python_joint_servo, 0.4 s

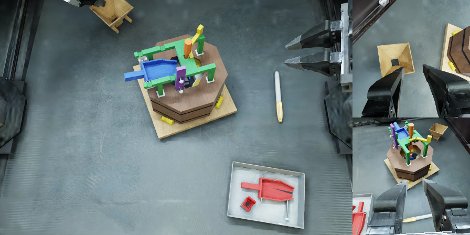R joints -11 -60 60 0 29 2, 43 -214 236, 15 86 -49, 98 -18 -1, 25. L joints 52 -12 41 -41 30 40, 249 183 143, 23 -62 -75, -78 -58 24, 32. Camera -247 -8 722, 33 1 -94, 0 -100 0
right.servo_j([-0.183, -1.050, 1.051, -0.009, 0.499, 0.035])
right.gripper.move(0.025)
left.servo_j([0.904, -0.206, 0.712, -0.722, 0.526, 0.694])
left.gripper.move(0.032)

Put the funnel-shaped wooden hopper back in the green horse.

right.servo_j([-0.187, -1.032, 1.051, 0.001, 0.491, 0.017])
right.gripper.move(0.026)
left.servo_j([1.145, -0.030, 0.585, -0.850, 0.773, 0.819])
